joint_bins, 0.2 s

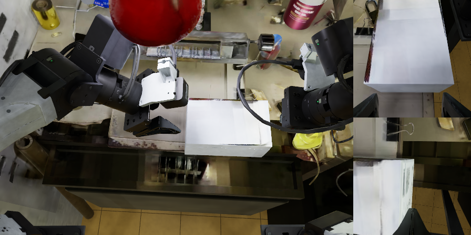R joints 19 70 75 -78 -7 21, 220 -213 213, 24 21 -95, 1 -98 -21, 0. L joints -38 87 73 -42 38 41, 228 -2 207, -4 -76 -65, -100 4 2, 60. Camera 3 1 705, 40 -1 -91, -1 -100 1

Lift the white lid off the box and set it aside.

128 128 128 128 128 128 0 128 128 127 129 128 128 155
